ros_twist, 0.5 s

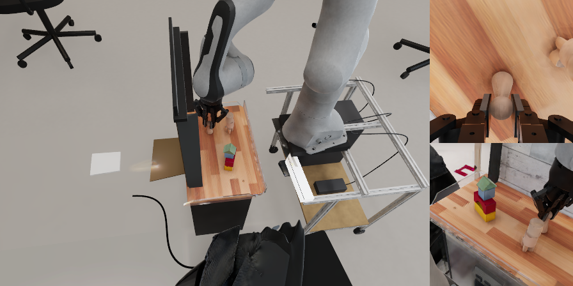R 327 -82 57, 9 15 -99, -85 52 0, 18. Camera 396 537 819, -8 -57 -82, -99 14 1

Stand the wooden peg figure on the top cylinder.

twist: {linear: {x: -0.011, y: -0.002, z: 0.092}, angular: {x: 0.01, y: 0.00, z: 0.27}}
gripper: {position: 0.000}
